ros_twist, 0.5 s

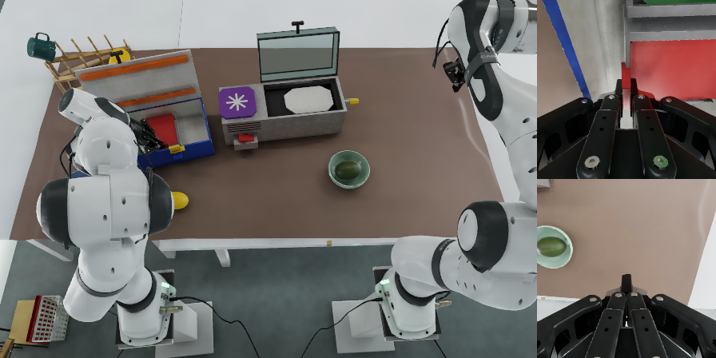R 418 -476 376, 0 -1 -100, 9 -100 1, 0. L 439 367 78, 13 -47 -87, 97 23 2, 9. Camera -230 27 1163, 44 -1 -90, -2 -100 0

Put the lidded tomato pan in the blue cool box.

right_twist: {linear: {x: 0.000, y: 0.001, z: 0.000}, angular: {x: 0.00, y: 0.00, z: 0.00}}
right_gripper: {position: 0.000}
left_twist: {linear: {x: 0.001, y: 0.002, z: 0.002}, angular: {x: 0.00, y: 0.02, z: -0.02}}
left_gripper: {position: 0.024}
